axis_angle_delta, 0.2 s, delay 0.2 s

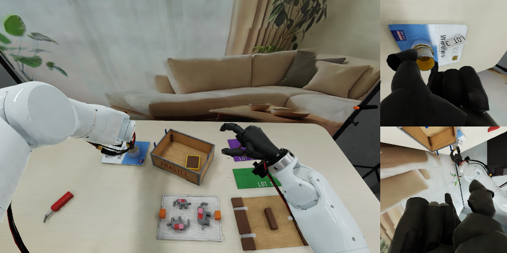R 448 -118 284, 8 97 -25, -90 -4 -43, 54, tips -20 -119 200, -17 -184 196, -20 -127 109, -5 -129 101, 11 -125 93. L 597 281 84, -11 -13 -99, 74 65 -17, 34, tips -27 112 192, -28 157 186, -33 122 110, -15 126 104, -3 128 97. Camera 82 -11 704, 72 1 -70, 0 -100 -1

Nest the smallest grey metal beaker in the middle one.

right position: 0.0 0.0 0.0; rotation: 0.67 0.20 -0.71 0.1; gripper: 5.7; thumb: 0.0 0.0 0.0; index: 0.1 0.1 0.0; middle: 0.0 0.0 0.0; ring: 0.0 0.0 0.0; little: 0.0 0.0 0.0
left position: 0.0 -0.1 -1.1; rotation: -0.41 -0.06 -0.91 0.1; gripper: 1.9; thumb: 0.0 0.0 0.0; index: 0.0 0.0 0.0; middle: 0.0 0.0 0.0
